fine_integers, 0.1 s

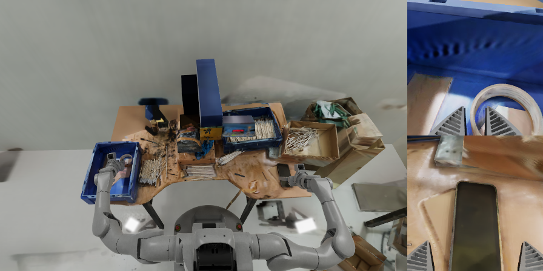R 469 -522 60, 47 0 -88, 0 -100 0, 110. L 630 605 34, 65 13 -74, 20 -98 0, 25. Camera -131 34 1445, 56 -1 -83, -2 -100 0
46918,-52229,6012,-30450,-33,-7654,10956,63043,60454,3400,-28567,-2821,-10928,2482

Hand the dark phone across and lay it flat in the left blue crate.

46916,-52228,6009,-30454,-25,-7649,11014,63014,60541,3569,-28546,-2857,-10964,2562
